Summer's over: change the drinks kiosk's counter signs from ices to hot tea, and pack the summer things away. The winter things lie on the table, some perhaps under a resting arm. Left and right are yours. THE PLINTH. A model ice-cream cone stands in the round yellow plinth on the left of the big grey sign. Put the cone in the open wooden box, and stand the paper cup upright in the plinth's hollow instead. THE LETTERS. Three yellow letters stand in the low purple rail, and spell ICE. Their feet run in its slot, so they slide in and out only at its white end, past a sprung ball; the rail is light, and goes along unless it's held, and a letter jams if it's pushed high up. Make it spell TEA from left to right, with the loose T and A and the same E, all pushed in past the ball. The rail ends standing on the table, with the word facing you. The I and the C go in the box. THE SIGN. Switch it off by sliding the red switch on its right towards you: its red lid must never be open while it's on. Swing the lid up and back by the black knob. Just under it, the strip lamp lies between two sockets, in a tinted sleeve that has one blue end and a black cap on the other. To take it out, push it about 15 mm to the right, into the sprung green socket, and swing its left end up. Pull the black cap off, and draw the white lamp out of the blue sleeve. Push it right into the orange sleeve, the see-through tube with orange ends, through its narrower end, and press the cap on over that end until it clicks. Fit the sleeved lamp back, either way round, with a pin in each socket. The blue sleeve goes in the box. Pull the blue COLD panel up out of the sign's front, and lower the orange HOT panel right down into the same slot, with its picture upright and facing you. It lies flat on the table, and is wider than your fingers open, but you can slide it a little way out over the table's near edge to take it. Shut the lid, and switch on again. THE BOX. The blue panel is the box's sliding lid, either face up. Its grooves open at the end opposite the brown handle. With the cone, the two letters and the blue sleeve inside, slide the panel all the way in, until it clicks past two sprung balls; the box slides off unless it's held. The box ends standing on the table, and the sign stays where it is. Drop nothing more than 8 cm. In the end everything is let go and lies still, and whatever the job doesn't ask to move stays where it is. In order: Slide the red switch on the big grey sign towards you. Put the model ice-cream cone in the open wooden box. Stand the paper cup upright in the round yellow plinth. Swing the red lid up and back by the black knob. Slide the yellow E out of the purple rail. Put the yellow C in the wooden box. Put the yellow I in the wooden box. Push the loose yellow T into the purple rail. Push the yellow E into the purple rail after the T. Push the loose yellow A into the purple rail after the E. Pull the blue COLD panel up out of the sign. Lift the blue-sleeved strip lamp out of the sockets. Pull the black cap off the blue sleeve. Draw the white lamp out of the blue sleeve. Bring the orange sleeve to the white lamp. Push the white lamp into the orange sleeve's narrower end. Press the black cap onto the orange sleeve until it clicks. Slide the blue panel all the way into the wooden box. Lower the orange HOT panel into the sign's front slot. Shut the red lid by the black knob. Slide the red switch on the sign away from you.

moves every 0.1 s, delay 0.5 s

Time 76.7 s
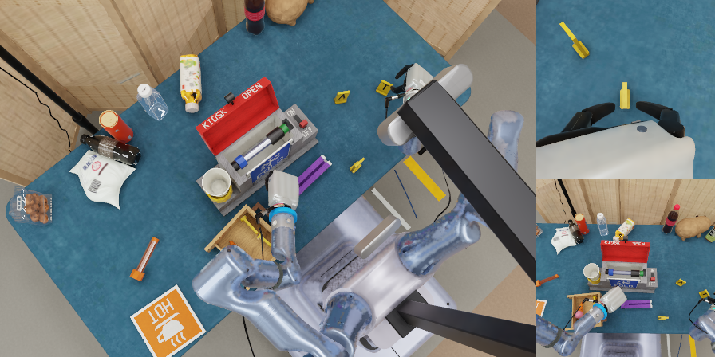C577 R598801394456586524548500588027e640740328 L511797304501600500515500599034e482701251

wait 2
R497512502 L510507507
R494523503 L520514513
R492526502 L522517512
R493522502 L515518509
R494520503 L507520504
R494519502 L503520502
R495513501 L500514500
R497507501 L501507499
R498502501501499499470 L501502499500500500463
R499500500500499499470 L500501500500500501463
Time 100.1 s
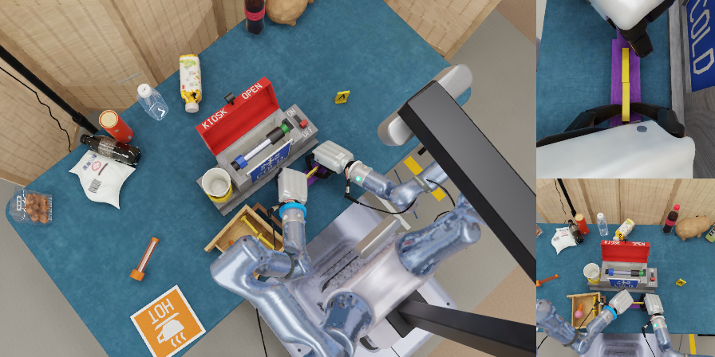C577 R535814325462586467434500575014e627748328 L518809309500600501514499599021e488714257

R515490513
R527478524
R534475534501503498500
R533477534501504498500
R527485535501507499505
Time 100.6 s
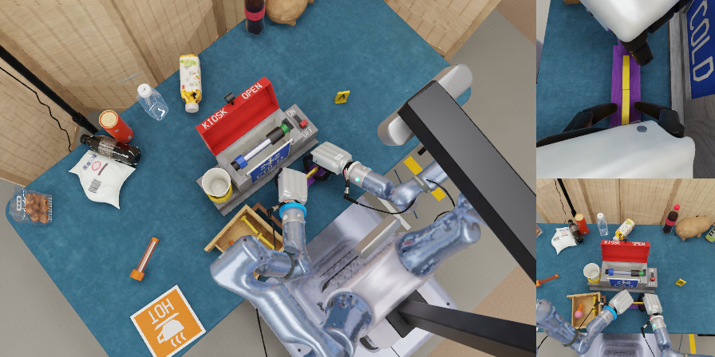C577 R534813324461586465433500574022e627747329 L518809309500600501514499599021e488714257

R522494536501509499505
R519497535500509498505
R517499537500509498506
R515499538501510499505
R515500538501510499500
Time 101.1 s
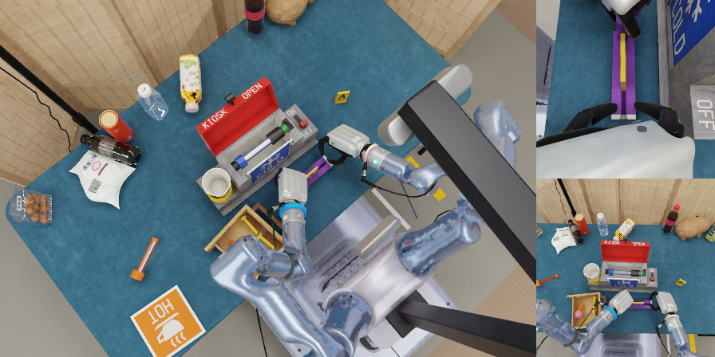C577 R546802336460585467436500577022e637734334 L518809309500600501514499599021e488714257

R514500538500510499505
R514499539501510499505
R512498538501509499500
R512499538501509499500
R513498538501510499500
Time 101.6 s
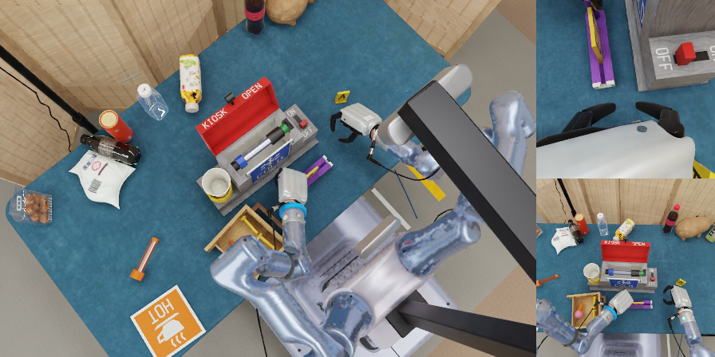C577 R553800353455585473449500586026e641726336 L518809309500600501514499599021e488714257

R512499535501510499500
R509499524501506499500
R508502518500505499500
R508505518500506499500
R508505518500506499500
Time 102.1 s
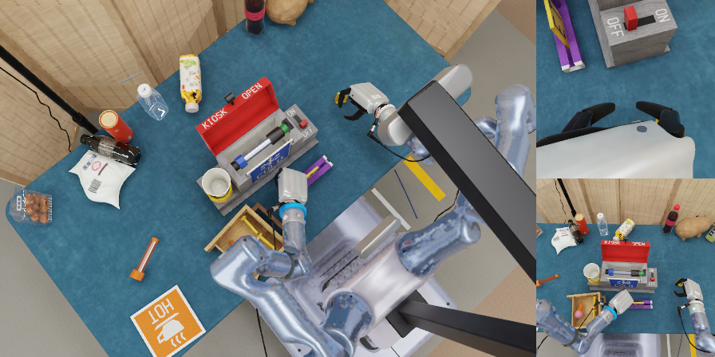C577 R558799371452585481463500593027e641721337 L518809309500600501515499599021e488714257

R506505514500505499500
R506504512500504499500
R505504510500504499500
R505504509501504499500
R504503508501503499500
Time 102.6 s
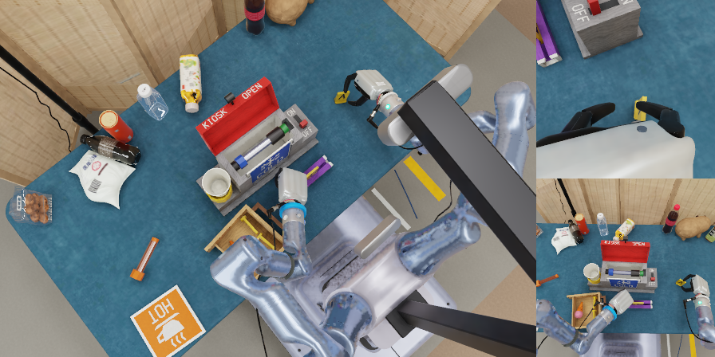C577 R562799382450586486474500596027e639720338 L518809309500600501515499599021e488714257

R505503509500503499500
R505503509500503499500
R504502506
R503501503
R503501502
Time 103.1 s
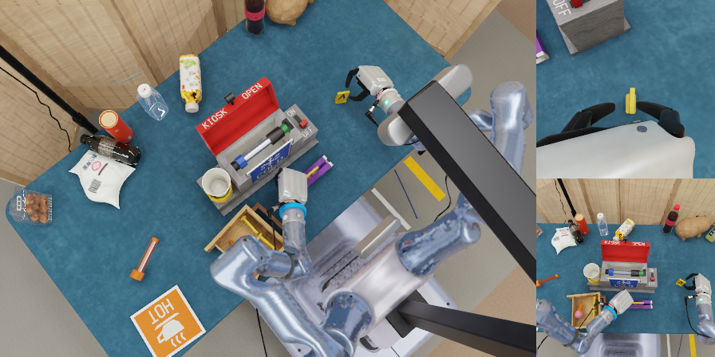C577 R563800386450586490479500598027e638721339 L518809309500600501515499599021e488714257

R503501502
R503501502
R503501502
R503501502
R502501502
R502501501
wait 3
R497512500
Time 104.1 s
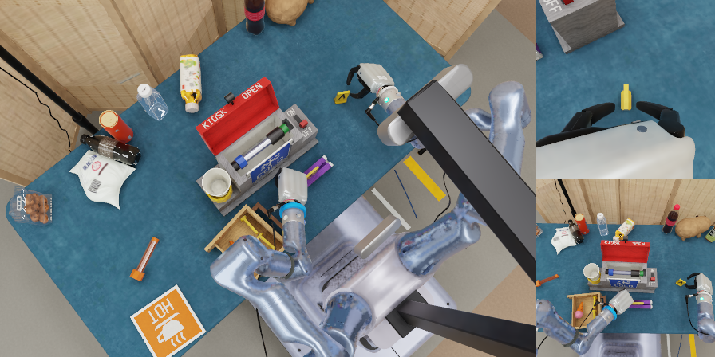C577 R564801388450586491482500598027e637722339 L518809309500600501515499599021e488714257

R494524499
R493527497
R493523497
R493520498
R493520497
R495513497
R497507498
